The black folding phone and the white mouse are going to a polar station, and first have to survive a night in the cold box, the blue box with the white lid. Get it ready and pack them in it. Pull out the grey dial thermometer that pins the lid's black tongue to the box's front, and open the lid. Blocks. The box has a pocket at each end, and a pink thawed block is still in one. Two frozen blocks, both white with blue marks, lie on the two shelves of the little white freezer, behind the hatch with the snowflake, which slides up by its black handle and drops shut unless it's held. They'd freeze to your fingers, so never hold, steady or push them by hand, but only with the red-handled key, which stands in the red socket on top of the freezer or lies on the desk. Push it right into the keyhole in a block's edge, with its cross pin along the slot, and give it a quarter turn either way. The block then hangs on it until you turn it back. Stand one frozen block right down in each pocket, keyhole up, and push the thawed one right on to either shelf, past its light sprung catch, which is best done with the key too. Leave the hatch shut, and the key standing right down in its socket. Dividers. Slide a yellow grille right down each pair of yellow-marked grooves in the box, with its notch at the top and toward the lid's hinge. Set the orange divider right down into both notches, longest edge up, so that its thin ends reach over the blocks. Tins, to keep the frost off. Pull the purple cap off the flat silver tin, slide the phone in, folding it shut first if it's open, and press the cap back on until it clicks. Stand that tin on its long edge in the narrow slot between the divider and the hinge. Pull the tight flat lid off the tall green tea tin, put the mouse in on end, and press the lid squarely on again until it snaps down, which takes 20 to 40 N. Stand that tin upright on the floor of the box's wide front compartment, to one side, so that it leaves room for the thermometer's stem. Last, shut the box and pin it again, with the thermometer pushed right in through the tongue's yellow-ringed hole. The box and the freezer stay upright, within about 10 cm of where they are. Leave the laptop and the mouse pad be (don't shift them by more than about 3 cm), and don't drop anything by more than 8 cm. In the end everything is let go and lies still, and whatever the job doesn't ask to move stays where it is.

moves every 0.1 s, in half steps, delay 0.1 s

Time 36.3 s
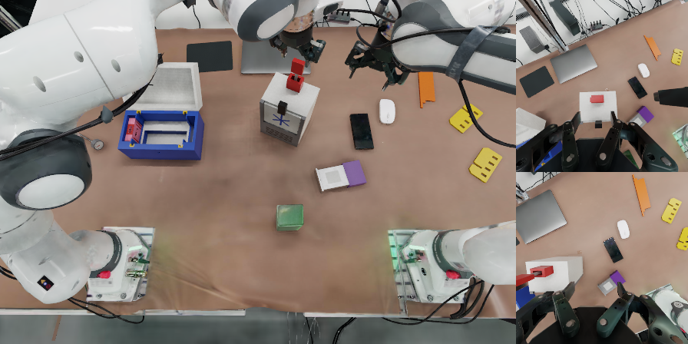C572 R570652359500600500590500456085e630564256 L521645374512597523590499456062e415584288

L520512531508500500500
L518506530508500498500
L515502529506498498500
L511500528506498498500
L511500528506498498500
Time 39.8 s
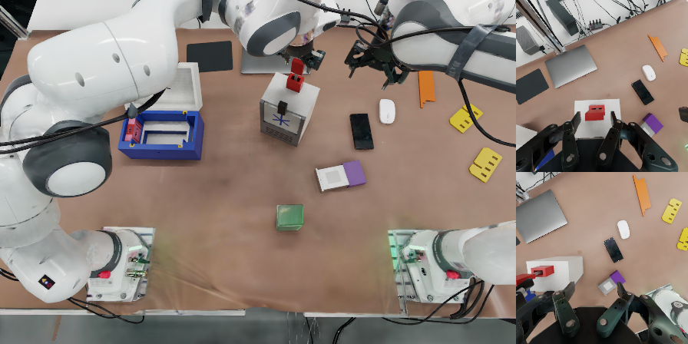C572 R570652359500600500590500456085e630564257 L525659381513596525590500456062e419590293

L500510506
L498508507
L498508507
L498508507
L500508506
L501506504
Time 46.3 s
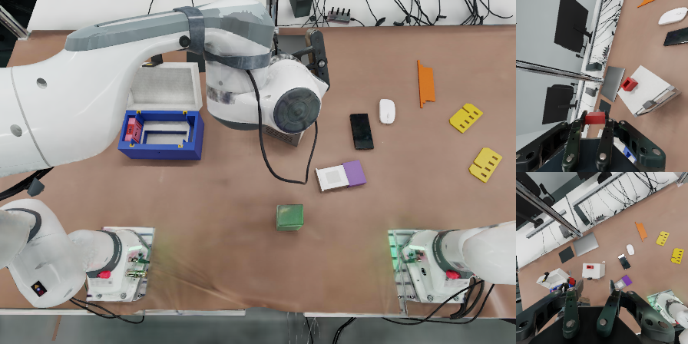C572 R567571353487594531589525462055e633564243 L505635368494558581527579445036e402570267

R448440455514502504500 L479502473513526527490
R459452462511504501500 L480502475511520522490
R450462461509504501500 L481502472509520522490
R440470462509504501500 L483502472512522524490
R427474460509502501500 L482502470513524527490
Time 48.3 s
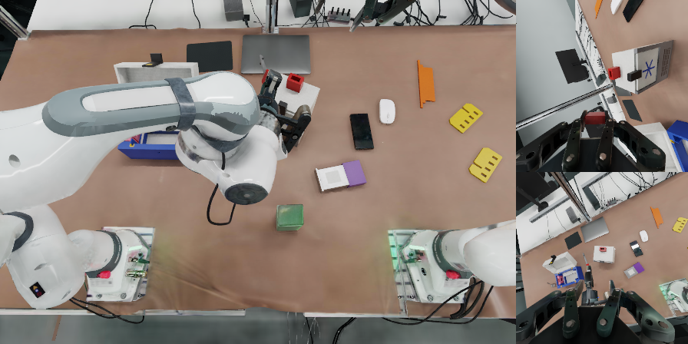C572 R527581337487595527592522466055e624565254 L502638354513538592464588469036e391565256

R455586516495504497500 L493510458509526529490
R462570512 L493506463509520522490
R463576516496504499500 L494510460510522524490
R464578518496504499500 L495512458510524524490
R465588521495504497500 L498516453509526529490
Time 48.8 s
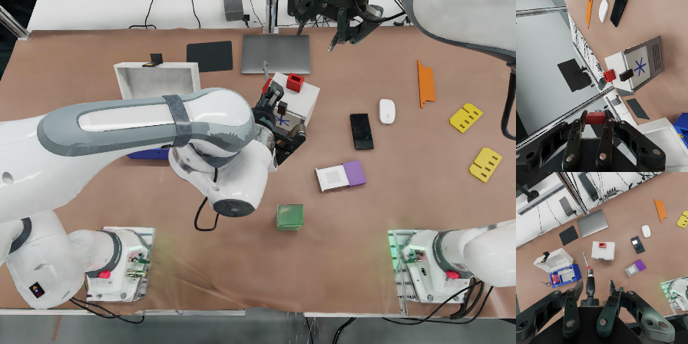C572 R522594339489597521592518466055e623565259 L503640348520536591450584478036e389565254

R467574516497504499500 L494512460507520523490
R470578518497506499500 L496516459509520522490
R473580521497506497500 L497518457510524524490
R475590522495506497500 L498526453510526526490
R477574520497506499500 L496520459509522522490
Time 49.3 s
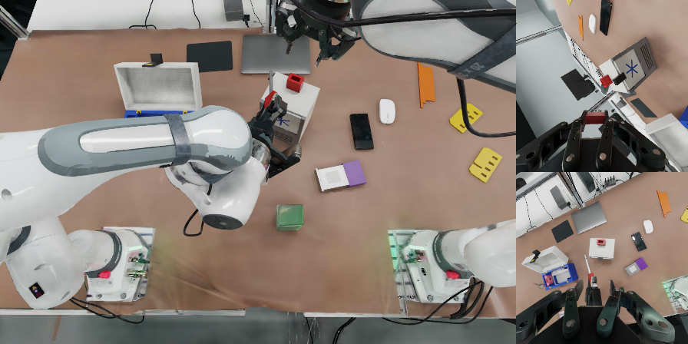C572 R519607342491598516592515464055e621566263 L504643342527535590439578488036e387564252

R477578522497506499500 L493524458511520522490
R480580525497506497500 L495528458512522526490
R483590526497506497500 L496536453515524527490
R484574522499506498500 L494530462511520522490
R482578524497506499500 L493536464512518524490
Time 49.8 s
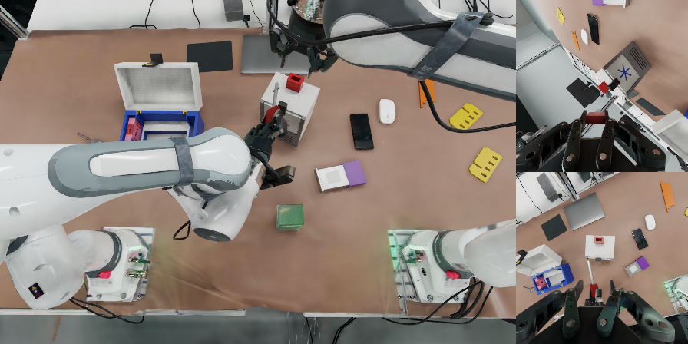C572 R518623347494599510592510462055e619568270 L505650335535534588428570502036e387564251

R485580526497508497500 L494540466514520525490
R486588529497508497500 L496548466515520529490
R487574525499506498500 L495542470513516523490
R485578526497506499500 L494550475514514525490
R485582526497506497500 L494554481517514528490
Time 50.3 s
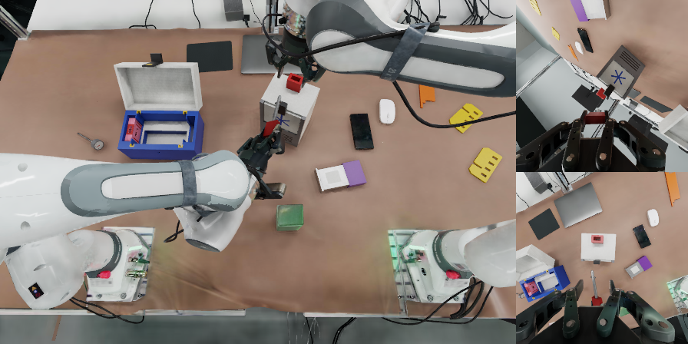C572 R517637351496600505592506461055e617571277 L504657329540533586421560514036e388564251

R485590528497508497500 L494564481518516532490
R484576524499506498500 L495554485515512527490
R484580524499506498500 L494558487515512527490
R484582524499506496500 L492558488517512528490
R485590526499508496500 L488566489520514531490
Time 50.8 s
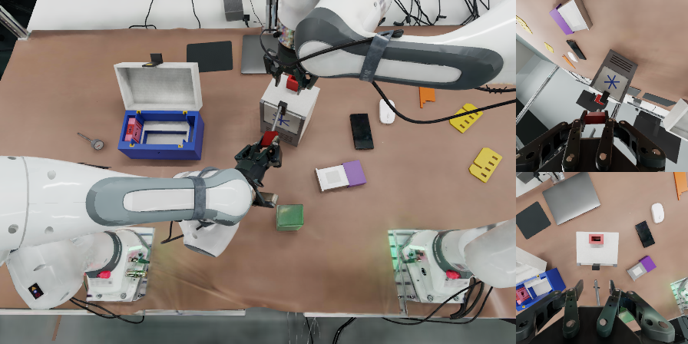C572 R516651356498600500591502459055e614574284 L503666327542532585415547525036e391565253

R485570519499506498500 L491554490516510524490
R484576515 L489562491517512528490
R485580511 L487570491521512533490
R488574508506504498500 L485568492521512533490
R490572503506504498500 L482580491521512535490
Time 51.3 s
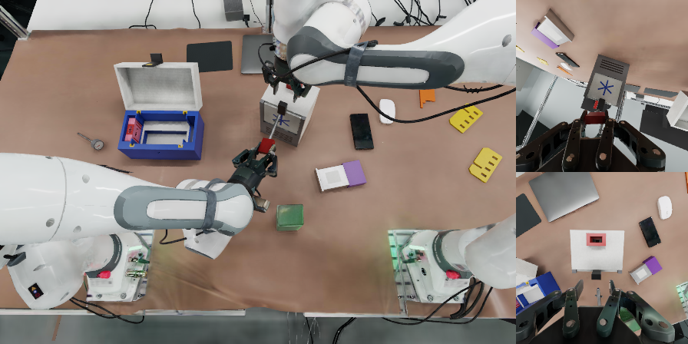C572 R515665359499600497591499458055e612579290 L501676326543531585411530534036e397567257

R492562500506504498500 L482580491521512535490
R494554500506504500500 L483578493521512533490
R494536500506504500500 L489556493514508525490
R496526501506504500500 L498540507510506520490
R496520501506504500500 L507524517509506514490
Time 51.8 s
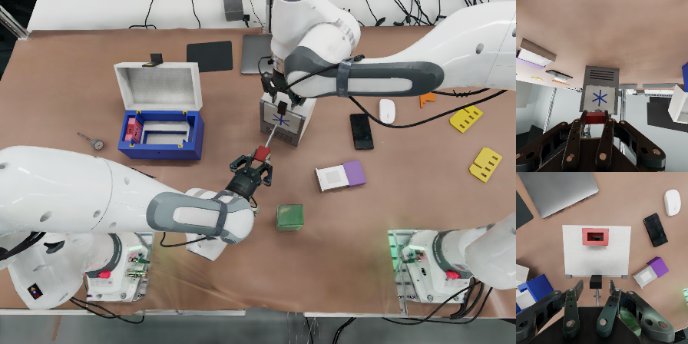C572 R515675359500600497591499458055e611581293 L498689325543530585410511541036e405570262

R494518502506504500500 L512514526508504512490
R494520500506504500500 L514514531507502510490
R494520500506504500500 L512516532507502510490
R494518500506504500500 L511518530505502511490
R494518502508504500500 L509520529505502511490
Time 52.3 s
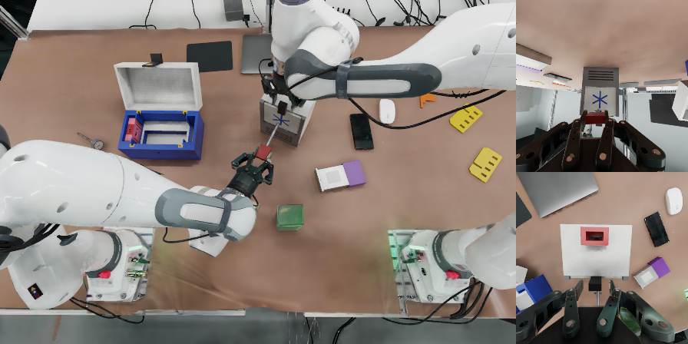C572 R515677359500600496591499458055e611581293 L499691328544529585410507544036e407571264

R494516502508504500500 L509518529505500509490
R494516502506504500500 L510518526505500509490
R494514500506504500500 L508516520502500508490
R494512502506504500500 L507514515502502508490
R494512500506504500500 L504510511502502508490
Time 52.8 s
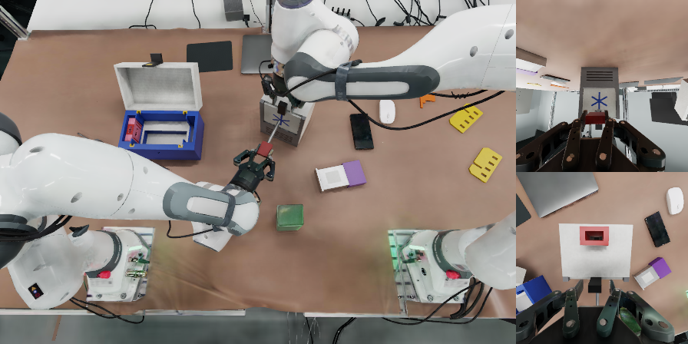C572 R515678359500600497591499458055e610581293 L500693331543529586410504544036e409573267

R494510500506504500500 L503508510502502506490
R494510500506504500500 L501508510502500506490
R496508499506504498500 L501508510502500506490
R497504499 L502508508
R500500500 L503508503
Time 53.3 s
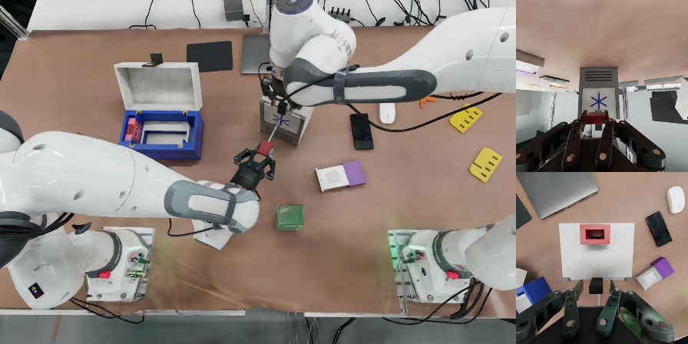C572 R514679359500600499590500456055e610581293 L500693332543529586410502544036e410573267

L504506499
R503498503 L503502497
R505498503 L503498495
L501496497
L499496498
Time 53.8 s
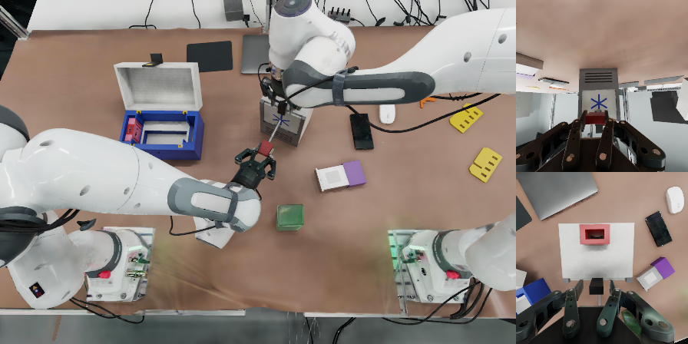C572 R514680359500600500590500456055e610581293 L501694333543529585410501544036e411574269

L498496501
L496498501
L496498501
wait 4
R502498499500498500460
R501498497500498500460
R501498497500498500460
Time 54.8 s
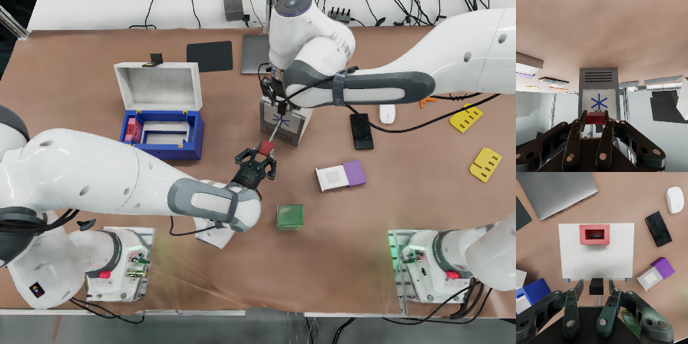C572 R514680359500600500590500456047e610581293 L501694333543529586410501544036e411574269

R502498499500498500461
R500498500500498500474
R500498500500498500474
R500498500500498500474
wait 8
R500478500
R500456500
R500416500
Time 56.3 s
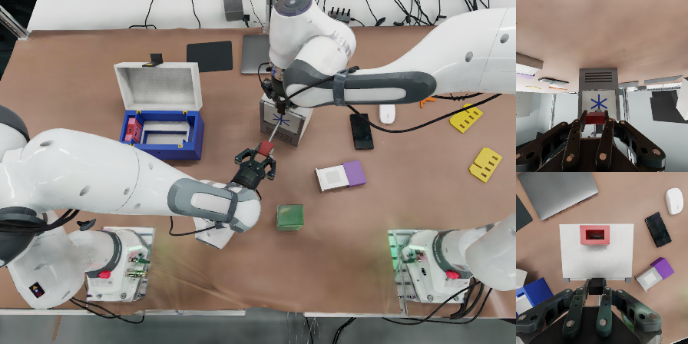C572 R514679359500600500590500456027e610581292 L501694333543529586410501544036e411574269

R500386500
R500366500
R499358498494502502490
R499400498492504502490
R499444498492504502490
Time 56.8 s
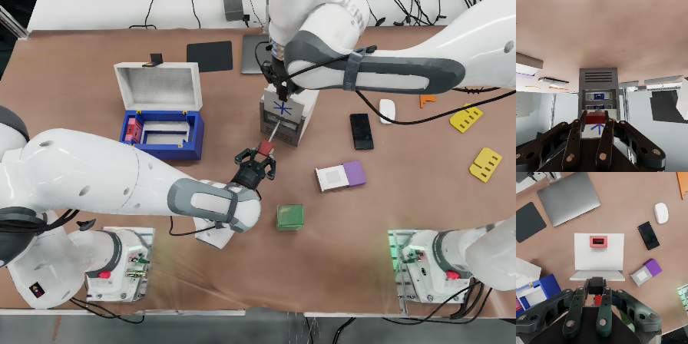C572 R514658359501600503591500458027e611578288 L501694333543529586410501544036e411574268

R499482498492504502490
R499500498492504502490
R499504498492504502490
R499504498492504502490
R499504498492504502490
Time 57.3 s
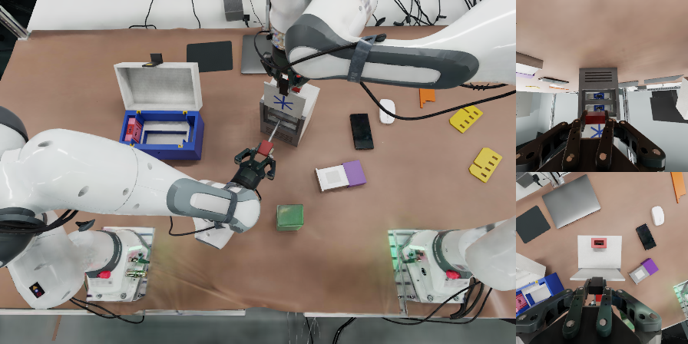C572 R514653359501600503591501458027e612577287 L501694333543529586410501544036e410573268

R499504498492504500490
R500504500496504499490
hold
hold
hold
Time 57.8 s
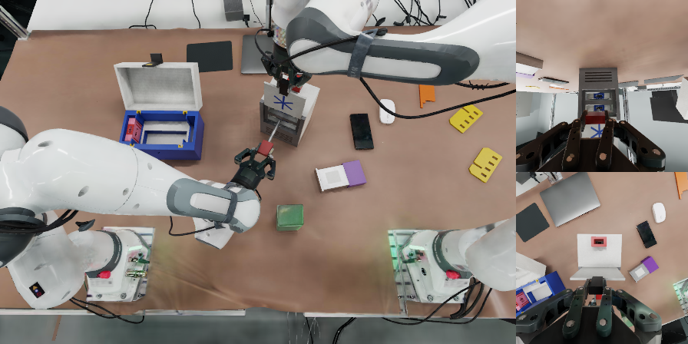C572 R514653359499600500590501457027e611577288 L501694333543529586410501544036e410573268

hold
hold
hold
hold
hold
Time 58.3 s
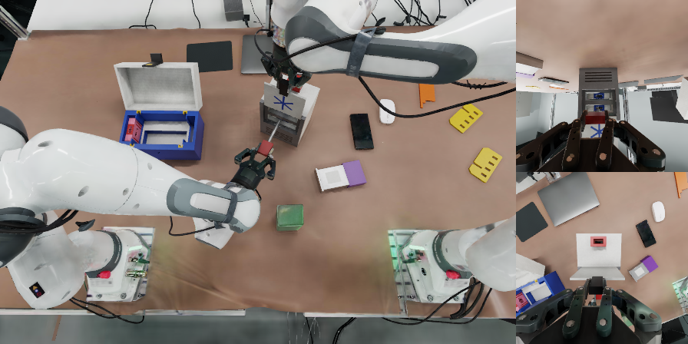C572 R514654359500600499590500457027e611578288 L501694333543529586410501544036e410573268

hold
L505502509
L508502519
L508502519
L510502524
L515502529498500501490
L518504530
L520506531
L522508531
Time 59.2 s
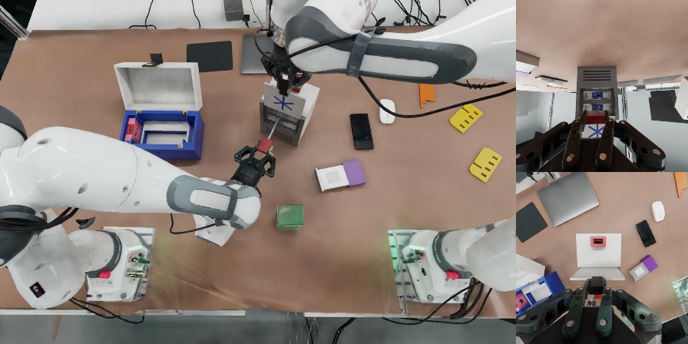C572 R514654359500600499590500456027e611578288 L500693335542528586410502543036e410573269

L525510532
L525512528
L524516522
L520518519497504505490
L519520515497504505490
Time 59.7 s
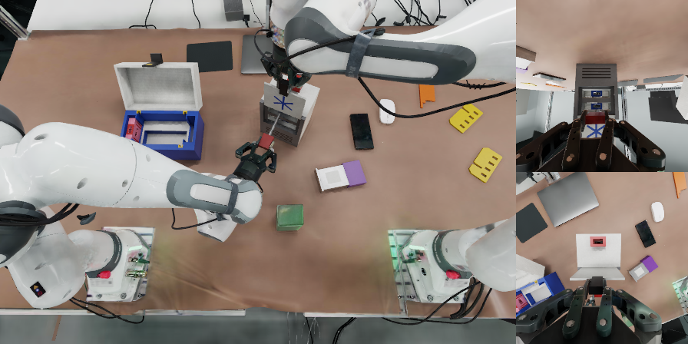C572 R514654359500600500590500456027e611578288 L501692338541528587409503542036e410573269

L519520515497504505490
L519518515499504504490
L517518516
L512516511
L508510504
